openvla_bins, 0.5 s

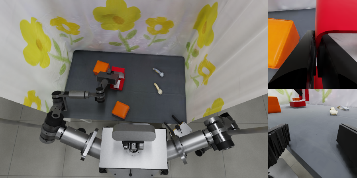R 269 237 1266, -62 -69 37, 78 -60 19, 72. L -168 -140 1299, 15 -50 85, 98 18 -7, 2. Camera 1301, 0 -30 -95

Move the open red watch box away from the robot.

128 128 128 128 128 128 255 128 130 132 128 128 128 0
